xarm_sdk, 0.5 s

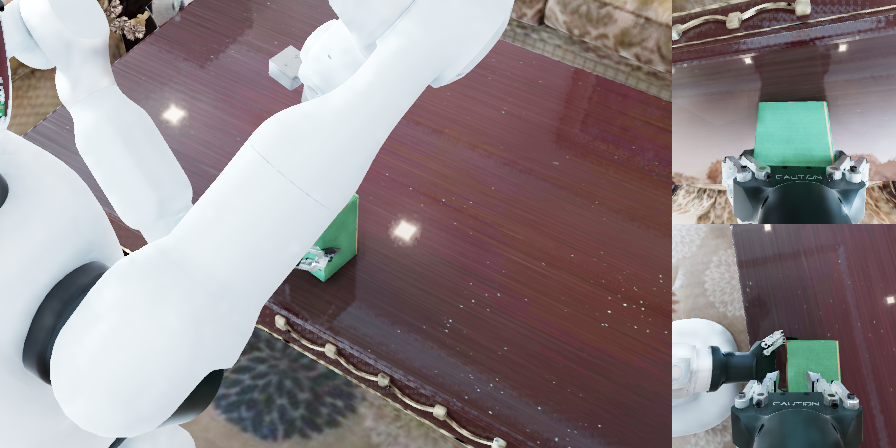R 453 -39 182, 3 20 -98, 98 -18 -1, 39. L 481 -38 54, 80 -15 -58, 18 98 0, 89. Camera -165 -493 1064, 52 34 -78, 54 -84 0
right.set_servo_cartesian([453.0, -39.4, 182.1, -179.5, -11.9, 79.5])
right.set_gripper_position(325)
left.set_servo_cartesian([481.4, -37.8, 53.5, -179.8, 54.8, 169.6])
left.set_gripper_position(749)

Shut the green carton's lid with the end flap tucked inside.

right.set_servo_cartesian([449.4, -106.4, 187.7, -180.0, -30.3, 79.3])
right.set_gripper_position(328)
left.set_servo_cartesian([481.6, -37.8, 53.7, -179.8, 54.8, 169.6])
left.set_gripper_position(404)
